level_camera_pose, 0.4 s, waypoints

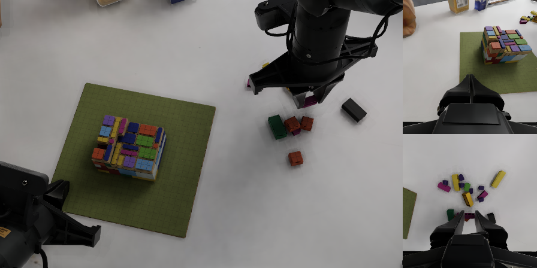R 129 654 341, 5 99 -10, 95 -2 31, 22. L -201 674 216, 22 68 70, 96 0 -29, 0. Camera 688, -2 92 40, 100 2 0
R532663335505599490595498531022 L450669304522568570596500471000

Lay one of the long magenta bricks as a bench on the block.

R522660326500600495598499480016 L449670303521570568596500471000
